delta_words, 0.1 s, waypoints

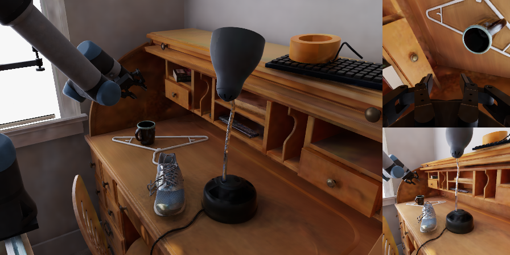R -210 385 1213, 45 67 59, -78 62 -9, 44. Camera 622, 0 41 91, 100 0 0

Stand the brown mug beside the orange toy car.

R left 14 down 7 near 10 tipnear 1 cw 1 tipleft 4 open 1
